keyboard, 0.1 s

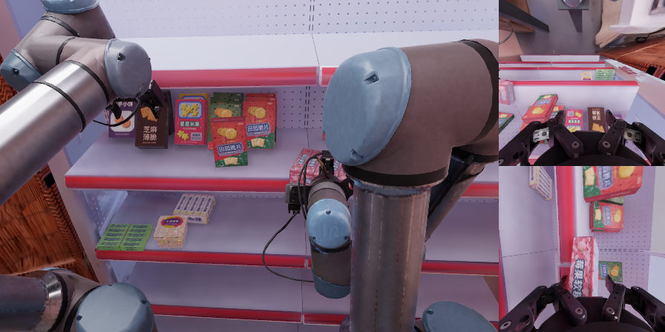R 172 517 750, 17 29 94, 5 -96 28, 80. L -269 333 748, 6 88 47, -99 1 11, 87. Camera 540, -2 54 84, 100 4 0

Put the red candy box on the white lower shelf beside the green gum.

R> r4 s3 i1 x42
